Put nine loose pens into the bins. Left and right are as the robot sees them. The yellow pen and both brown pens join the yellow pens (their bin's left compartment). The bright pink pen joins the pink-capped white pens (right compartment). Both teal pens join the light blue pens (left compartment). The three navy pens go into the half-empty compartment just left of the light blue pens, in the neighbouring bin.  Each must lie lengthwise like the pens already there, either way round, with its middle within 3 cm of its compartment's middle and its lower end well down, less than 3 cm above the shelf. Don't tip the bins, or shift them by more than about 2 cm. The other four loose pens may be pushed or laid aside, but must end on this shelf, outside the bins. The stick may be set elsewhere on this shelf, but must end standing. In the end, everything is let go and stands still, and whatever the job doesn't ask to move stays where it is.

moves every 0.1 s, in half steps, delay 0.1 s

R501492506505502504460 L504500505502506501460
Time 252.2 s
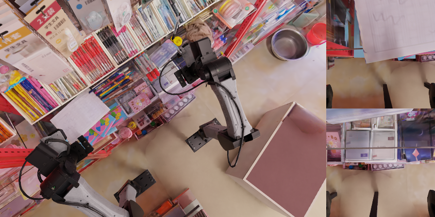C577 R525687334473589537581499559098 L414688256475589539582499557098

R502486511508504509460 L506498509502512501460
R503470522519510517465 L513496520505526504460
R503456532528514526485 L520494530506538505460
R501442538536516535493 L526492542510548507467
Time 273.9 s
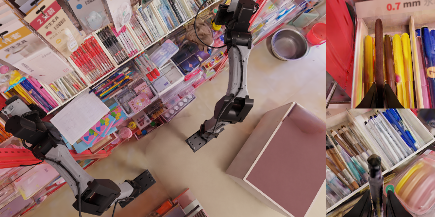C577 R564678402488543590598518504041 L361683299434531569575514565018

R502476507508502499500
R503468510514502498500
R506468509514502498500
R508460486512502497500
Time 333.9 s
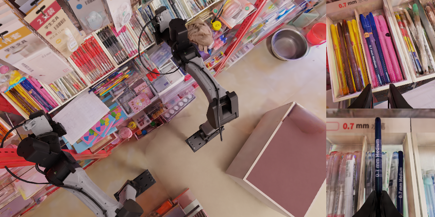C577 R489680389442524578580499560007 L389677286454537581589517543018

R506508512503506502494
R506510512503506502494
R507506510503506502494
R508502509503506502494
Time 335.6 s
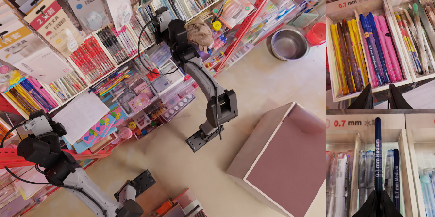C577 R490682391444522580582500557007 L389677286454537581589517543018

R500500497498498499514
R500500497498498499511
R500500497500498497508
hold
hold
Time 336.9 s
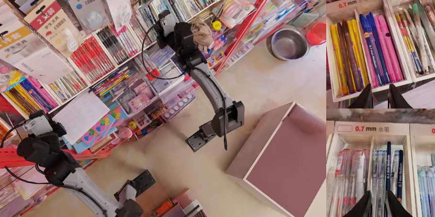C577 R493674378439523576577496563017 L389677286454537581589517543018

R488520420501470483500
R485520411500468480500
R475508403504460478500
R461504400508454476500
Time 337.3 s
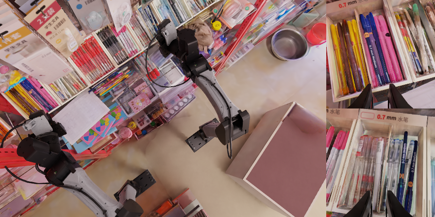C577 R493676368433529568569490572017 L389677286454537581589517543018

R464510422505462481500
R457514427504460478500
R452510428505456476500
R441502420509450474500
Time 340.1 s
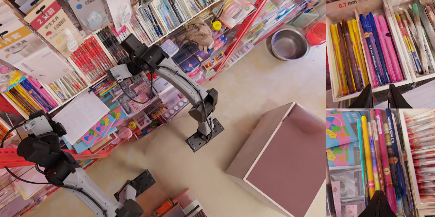C577 R454693328433573489453469582000 L389677286454537581589517543018

R496506482494494498500
R496506482494494498500
R496506482494494498500
R496504485496494499500
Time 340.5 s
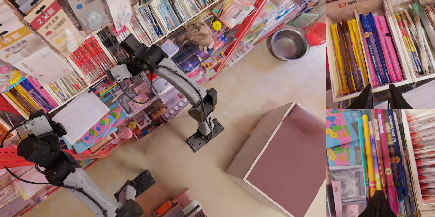C577 R454693327433573488452469582000 L389677286454537581589517543018

R497504488496496499500
R498502493
hold
hold
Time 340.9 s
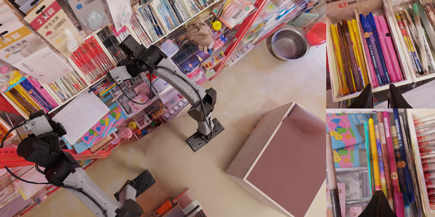C577 R453693326434574486450471582000 L389677286454537581589517543018

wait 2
R499506502
R498512503498500499500
R496514505
R496518505
R495520506498500496500
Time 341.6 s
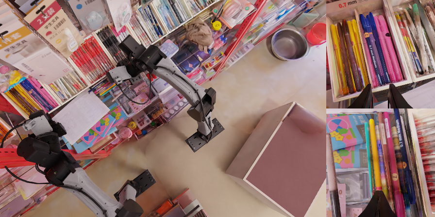C577 R453694326434574485450472582000 L389677286454537581589517543018

R496518505
R496518505
R498514503
R498510503
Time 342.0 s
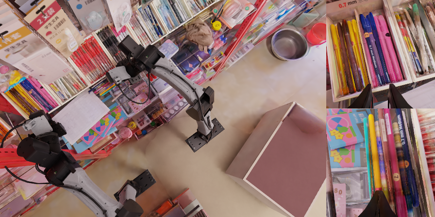C577 R452696326435574484450473582000 L389677286454537581589517543018

R499512504500500497500
R499514504
R498512503
R500508503
R500508503
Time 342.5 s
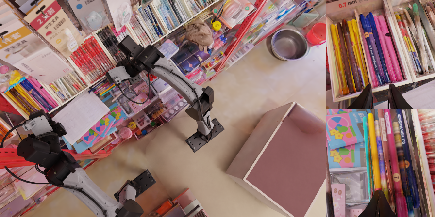C577 R452697326435574484449474582000 L389677286454537581589517543018

R500508503
R500508503
R500508503
R500508503
R500508503
R500500500500500500500
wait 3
R500500500500500500514
R500500500500500500511
R500500500500500500508
R504504498
R504504498
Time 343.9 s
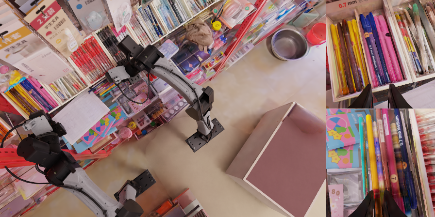C577 R452696327434574484449472582011 L389677286454537581589517543018

R504504498
R506490495500500500500
R512476491503500502500
R514462488505500506500
R518450486507500508500
R523438483509500512500
R525426481512500514500
R531432473512490514506
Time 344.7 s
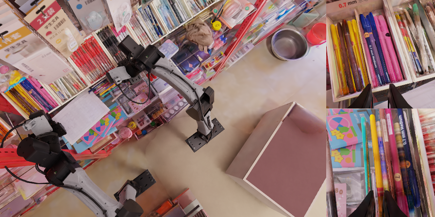C577 R453695325435574484449473582011 L389677286454537581589517543018

R534446465510480510506
R529460469507480508500
R516472479502486507500
R506476489501492508500
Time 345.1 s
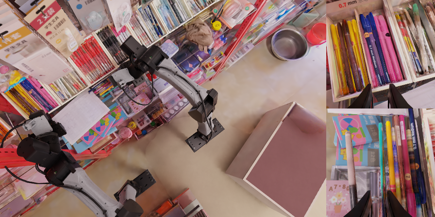C577 R457693321437575480443472577016 L389677286454537581589517543018

R498478496501494508500
R494484498501496508500
R492488501500498507500
R490492503
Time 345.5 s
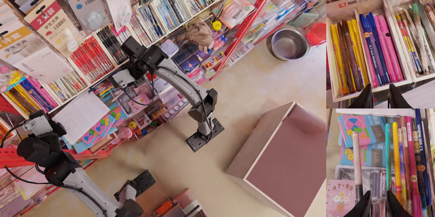C577 R457694321438575479441473576016 L389677286454537581589517543018

R491496506499498504500
R489494504
R492490504501498506500
R494480501501500508500
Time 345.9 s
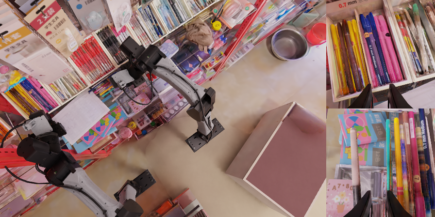C577 R456697321439576477440476577016 L389677286454537581589517543018

R497474500503500510500
R497472500503500510500
R496472499503500510500
R496472499503500510500
R497476500503500510500
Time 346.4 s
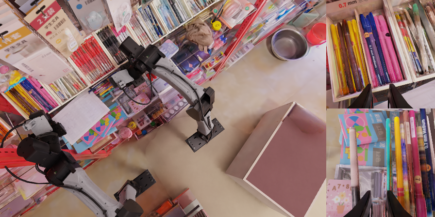C577 R456696321439575477440475576016 L389677286454537581589517543018

R499480502502500507500
R502484501504500505500
R502486501
R504488501
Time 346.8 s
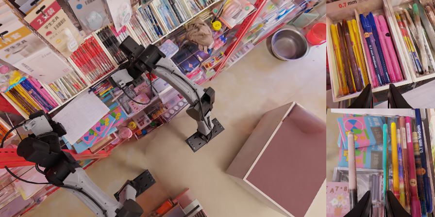C577 R455695321437574477441473576016 L389677286454537581589517543018

R503492502
R502496501
hold
hold
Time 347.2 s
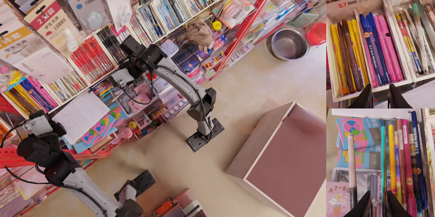C577 R456693321436574478441472576016 L389677286454537581589517543018

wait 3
R496510505498500499500
R492516507498500496500
R491520508
R491526508496502495500
R491540508492502491500
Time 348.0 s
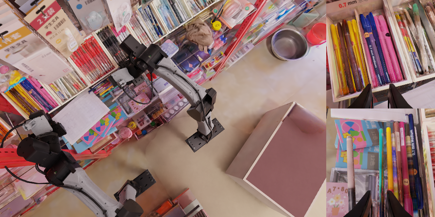C577 R455692322435573478442470576016 L389677286454537581589517543018

R490544510493500490500
R490548510491500488500
R490550510491500488500
R494542508493500490500
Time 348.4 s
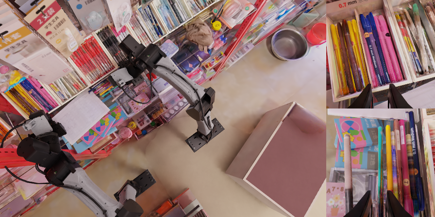C577 R454694322436574478441472576016 L389677286454537581589517543018

R495536506493502492500
R496532505493502492500
R496532505493500492500
R496534505493500492500
R496532505493500492500
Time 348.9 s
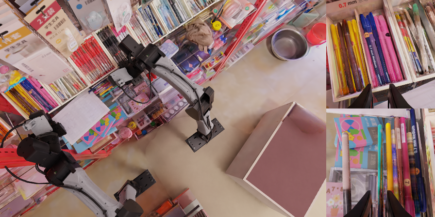C577 R454695323437574477441473576016 L389677286454537581589517543018

R496530505495500494500
R499524502496500495500
R502512501
R503508500
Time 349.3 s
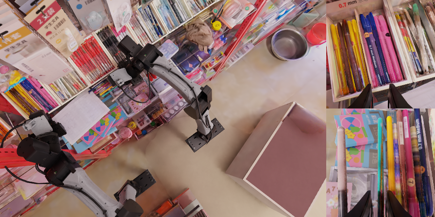C577 R454698323438575476441475577016 L389677286454537581589517543018

R503508500
R502508501
R503506500
R503508500
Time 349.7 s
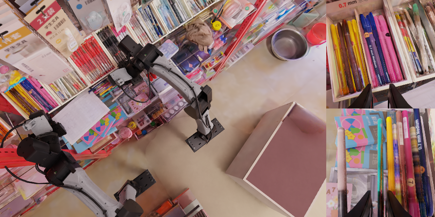C577 R454698323438574475441476577016 L389677286454537581589517543018

R503506500
R503506500501502496483
R503506500501502496483
R502504501501502496495
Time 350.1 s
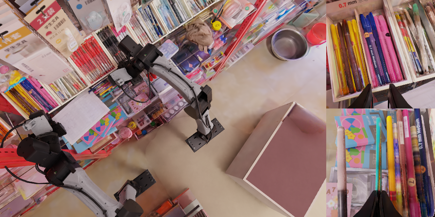C577 R454698323438574475441476577005 L389677286454537581589517543018

R503504502501502496495
R503504502502502497495
R506494502503502500495
R508484499504502501495
R511470496506502505495
R514456491508502506495
R520442487510502510495
R522430484512500514495
R516432482509500514495
